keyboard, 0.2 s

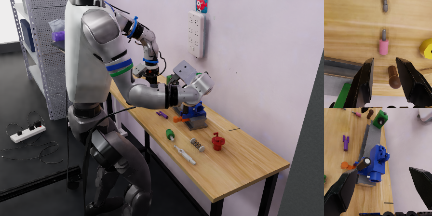R 105 417 884, -6 50 86, 74 -56 38, 78. L -46 538 1171, 0 100 0, -56 0 83, 32. Camera 585, 0 48 88, 100 0 0

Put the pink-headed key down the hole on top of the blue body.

L> d1 f14 x1
